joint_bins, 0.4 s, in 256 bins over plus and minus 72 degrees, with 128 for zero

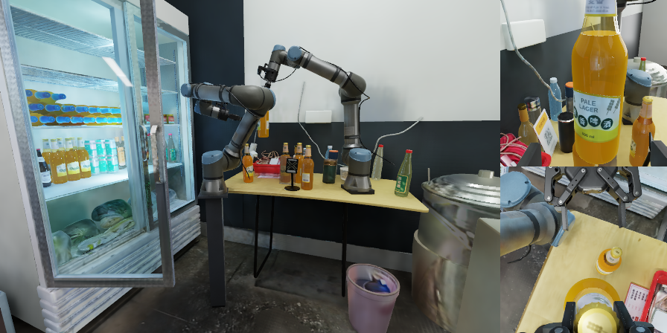R joints -11 -96 -58 -98 94 -10, 218 114 498, 0 34 -94, 100 -1 0, 33. L joints -38 -55 -116 -167 51 167, 228 229 365, 3 -97 -26, -100 -3 0, 88. Camera -1278 287 362, 98 -6 -20, -6 -100 -1

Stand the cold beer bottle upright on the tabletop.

126 151 109 120 137 99 0 123 113 115 170 133 120 255
